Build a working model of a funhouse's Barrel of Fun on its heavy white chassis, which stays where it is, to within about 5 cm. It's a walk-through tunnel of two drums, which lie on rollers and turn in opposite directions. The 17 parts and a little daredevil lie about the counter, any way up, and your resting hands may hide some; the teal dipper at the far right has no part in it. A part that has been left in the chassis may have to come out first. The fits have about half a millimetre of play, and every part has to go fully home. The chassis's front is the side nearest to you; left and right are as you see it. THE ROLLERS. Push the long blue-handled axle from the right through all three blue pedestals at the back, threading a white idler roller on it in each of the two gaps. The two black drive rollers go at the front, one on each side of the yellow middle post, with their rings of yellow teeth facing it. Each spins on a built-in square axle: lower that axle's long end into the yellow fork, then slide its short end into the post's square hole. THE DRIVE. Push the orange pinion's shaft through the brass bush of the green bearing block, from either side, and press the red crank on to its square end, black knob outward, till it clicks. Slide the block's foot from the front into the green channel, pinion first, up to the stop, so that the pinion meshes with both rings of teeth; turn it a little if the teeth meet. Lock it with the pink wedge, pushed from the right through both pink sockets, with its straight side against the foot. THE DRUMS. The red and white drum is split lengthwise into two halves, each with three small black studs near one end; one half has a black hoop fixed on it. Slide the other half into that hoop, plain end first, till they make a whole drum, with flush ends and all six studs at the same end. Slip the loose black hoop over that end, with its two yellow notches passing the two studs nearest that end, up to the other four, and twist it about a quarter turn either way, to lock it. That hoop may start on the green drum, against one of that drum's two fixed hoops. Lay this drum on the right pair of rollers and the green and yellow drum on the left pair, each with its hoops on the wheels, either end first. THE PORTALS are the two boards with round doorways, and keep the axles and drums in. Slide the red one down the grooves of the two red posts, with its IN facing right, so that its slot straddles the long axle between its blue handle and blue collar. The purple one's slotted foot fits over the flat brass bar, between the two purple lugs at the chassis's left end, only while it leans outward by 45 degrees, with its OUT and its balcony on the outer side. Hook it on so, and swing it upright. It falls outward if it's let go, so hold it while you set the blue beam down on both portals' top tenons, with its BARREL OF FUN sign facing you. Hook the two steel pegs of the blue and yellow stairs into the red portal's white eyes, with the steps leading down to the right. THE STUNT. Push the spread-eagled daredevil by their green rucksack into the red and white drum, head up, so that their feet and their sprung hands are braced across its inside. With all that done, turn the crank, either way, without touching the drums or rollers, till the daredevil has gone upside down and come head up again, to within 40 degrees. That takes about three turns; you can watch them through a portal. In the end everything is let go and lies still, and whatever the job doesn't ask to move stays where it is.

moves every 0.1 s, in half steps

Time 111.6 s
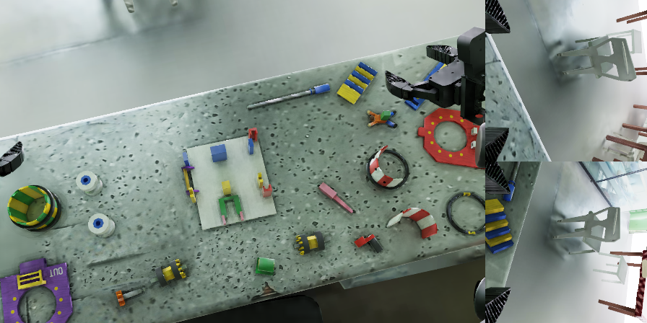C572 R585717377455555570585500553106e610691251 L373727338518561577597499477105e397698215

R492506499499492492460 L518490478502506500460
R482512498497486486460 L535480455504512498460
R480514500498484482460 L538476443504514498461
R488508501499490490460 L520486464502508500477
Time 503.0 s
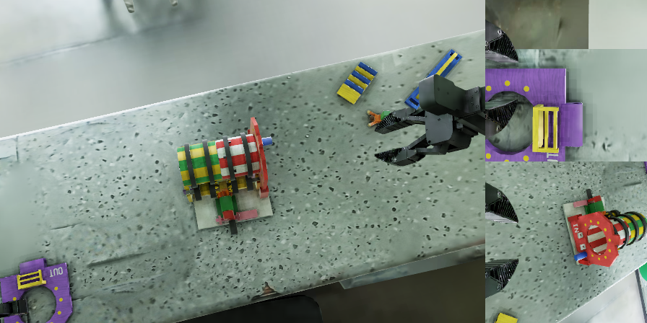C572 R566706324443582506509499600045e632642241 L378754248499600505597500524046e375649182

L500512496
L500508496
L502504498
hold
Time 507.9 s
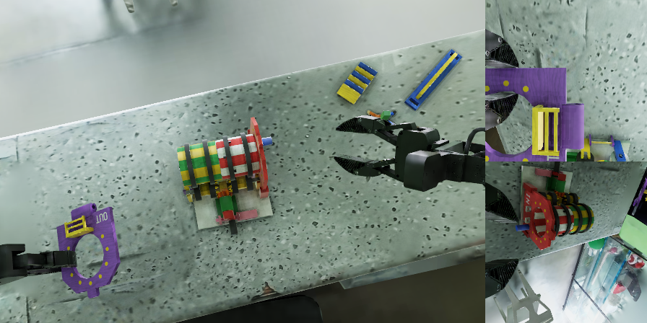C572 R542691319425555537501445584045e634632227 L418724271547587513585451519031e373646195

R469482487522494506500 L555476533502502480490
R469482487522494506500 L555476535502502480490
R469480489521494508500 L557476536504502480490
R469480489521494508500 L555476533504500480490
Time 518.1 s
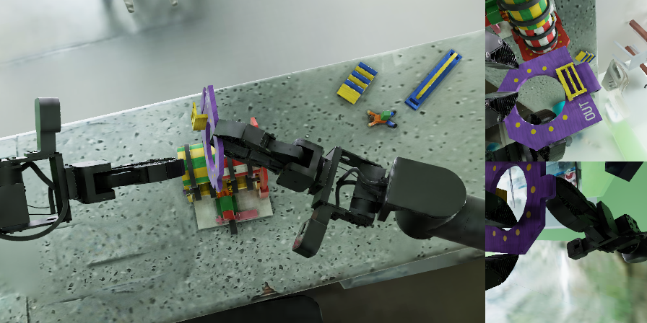C572 R489664313408483534518402502032e625658255 L475679305583545532555423467028e375645220

L502470482528500525500
L502470484528500527500
L502470484528500527500
L502470484530500525500
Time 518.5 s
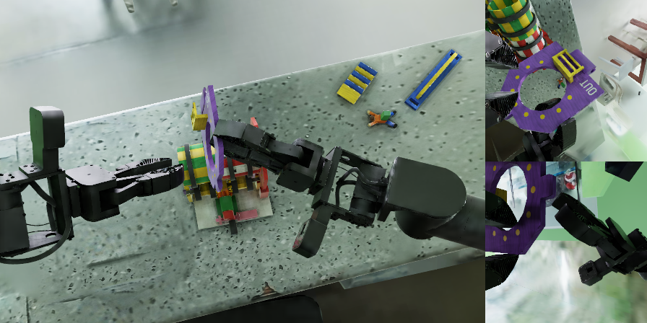C572 R489664313408483534518402502032e625658255 L475674302573553542568443454028e374642216

L502472484528500525500
R502502504486506501490 L502472482528500527500
R503502508472514501490 L502470484528500527500
R503502506470516499490 L502470484528500527500
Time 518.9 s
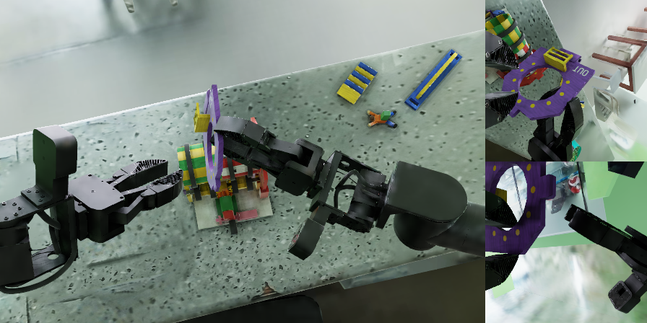C572 R490665315410488543519403515032e625658254 L474669299562557554577467446028e373640213

R504500504472516499490 L502472484530500527500
R503500506472516501490 L500472484530500527500
R503500506472516501490 L500472484528500527500
R503498506472516501490 L503482488517502516500
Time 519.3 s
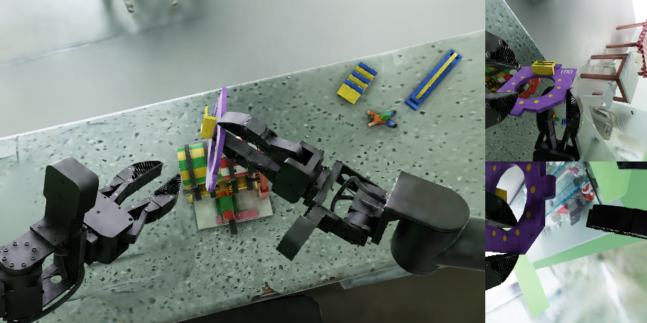C572 R491667317417500555523409534032e625657255 L474664296551556565581493443028e373637213

R500494504472516501490 L507494495506502505500
R499492506472516501490
R499488506474516501490
R499486508476516502490
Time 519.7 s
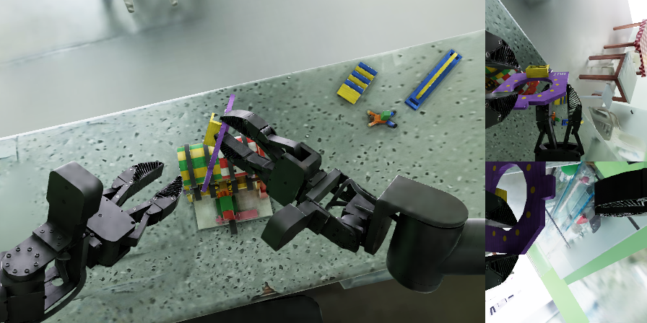C572 R492669319425515564528419552032e622658260 L474663296550556566581495442028e373637213

R499484508476516504490
R501484510476516504490
R501484512476516504490
R500484516474518503490
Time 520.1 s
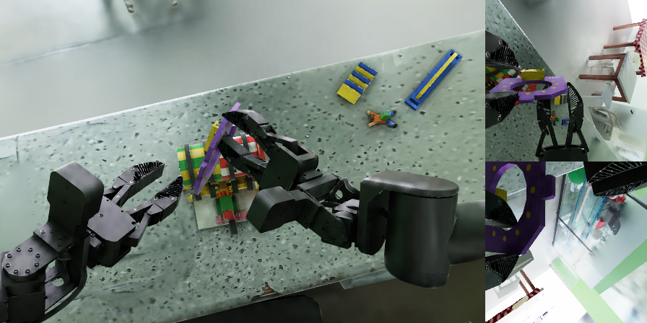C572 R493670320433529568536433564032e614660270 L474663296550556566581495442028e373637213

R500484516474518503490
R500482518474516503490
R502486518474518501490
R504486520474518501490
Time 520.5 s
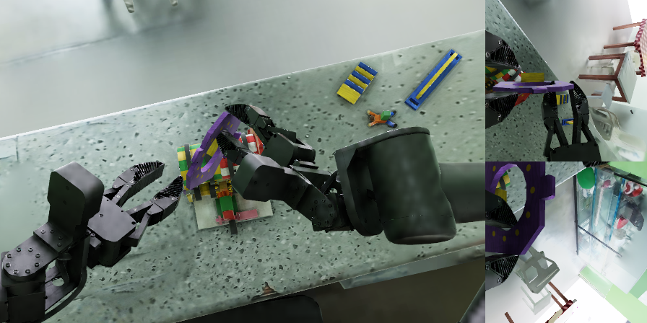C572 R493669321441544568545448572032e604659280 L474663296550556566581495442028e373637213

R500492518472516503490
R503494514484512502490
R499494508
hold
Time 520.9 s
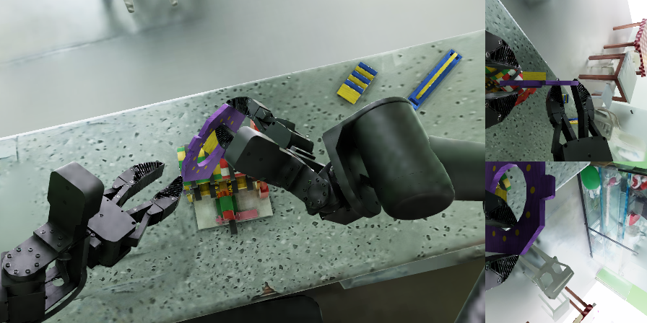C572 R494669323445550567550456574032e601655283 L474663296550556566581495442028e373637213

hold
R500496502
R500496502
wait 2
L509510509498502498500
L518518518
L518520520496502498500
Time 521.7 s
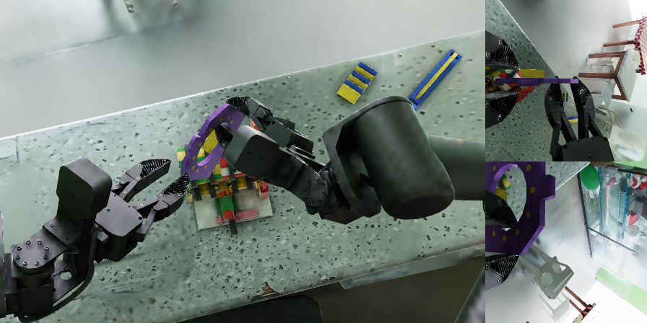C572 R494669323445550567551456574032e601655283 L477665298552556565581494441028e374637216

L514516517
L509510513
L507510511
L507510511
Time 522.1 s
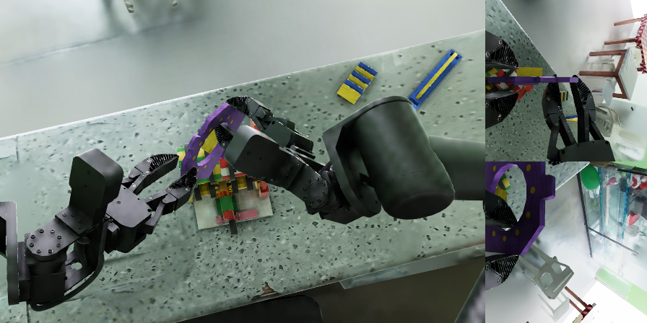C572 R494669323445550567551456574032e601655283 L479667301552556564580493441028e375638220

L507510511
L507510511
L505508511
L503506508
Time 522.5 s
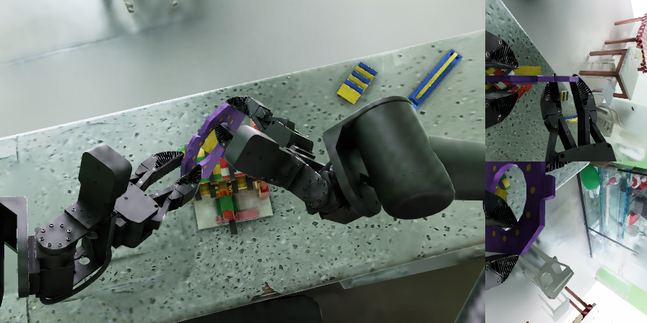C572 R494668323445550567551456574032e601655283 L481669302552556564580493441028e375638223

L501504506
hold
hold
hold
hold
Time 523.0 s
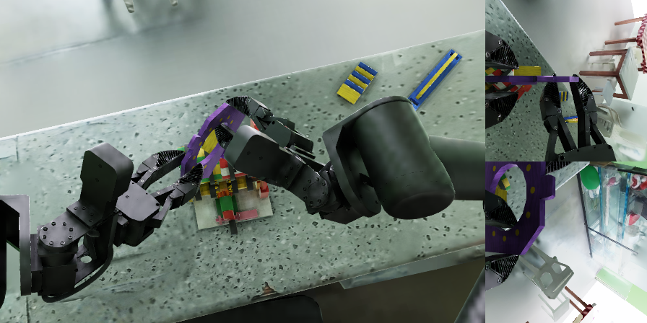C572 R494668323445550567551456574032e601655283 L481669303552556564580493441028e376638223

L498500500500500498472
L498500500500500498472
L498500500500500500481
L500500498500500500492
